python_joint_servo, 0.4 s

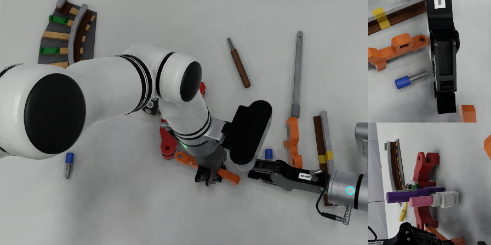R joints 23 94 19 37 5 58 -57, 299 -111 49, 31 84 -44, -16 -41 -90, 35. L joints -98 -115 22 -37 11 -41 89, 297 -49 40, -12 -25 -96, -90 43 0, 14. Camera 110 14 790, 35 0 -93, 0 -100 0
right.servo_j([0.399, 1.637, 0.340, 0.642, 0.084, 1.007, -0.999])
right.gripper.move(0.035)
left.servo_j([-1.705, -2.004, 0.376, -0.646, 0.195, -0.720, 1.553])
left.gripper.move(0.014)

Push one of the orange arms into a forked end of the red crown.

right.gripper.move(0.036)
left.servo_j([-1.696, -1.997, 0.375, -0.646, 0.195, -0.725, 1.564])
left.gripper.move(0.000)
